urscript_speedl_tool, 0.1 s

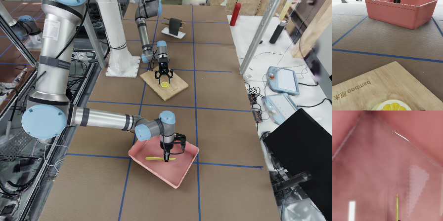R 0 967 333, -1 94 -35, -3 -35 -94, 3. L -15 959 930, 8 55 -83, -100 -1 -10, 73. Camera 996, 0 82 57, 100 0 0

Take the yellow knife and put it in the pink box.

speedl(in_tool([0.000, 0.000, 0.000, 0.00, 0.00, 0.00]), a=5) # right
rq_move(168) # right
speedl(in_tool([-0.002, 0.001, 0.003, 0.00, 0.00, 0.00]), a=5) # left
rq_move(157) # left
